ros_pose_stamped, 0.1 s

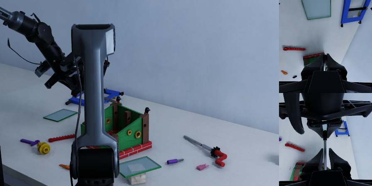R 375 110 148, 37 57 -74, 90 -2 43, 19. L 376 172 143, 41 -28 -87, 90 -1 43, 13. Camera -577 -894 577, 73 61 -31, 64 -77 0
right_pose: {position: {x: 0.3755, y: 0.1098, z: 0.1484}, orientation: {x: -0.618, y: -0.698, z: -0.358, w: 0.053}}
right_gripper: {position: 0.0185}
left_pose: {position: {x: 0.3761, y: 0.1716, z: 0.1431}, orientation: {x: 0.707, y: 0.659, z: 0.056, w: 0.252}}
left_gripper: {position: 0.0129}

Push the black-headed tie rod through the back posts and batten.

right_pose: {position: {x: 0.3743, y: 0.1072, z: 0.1490}, orientation: {x: -0.619, y: -0.699, z: -0.355, w: 0.054}}
right_gripper: {position: 0.0188}
left_pose: {position: {x: 0.3769, y: 0.1714, z: 0.1444}, orientation: {x: 0.706, y: 0.658, z: 0.057, w: 0.254}}
left_gripper: {position: 0.0000}
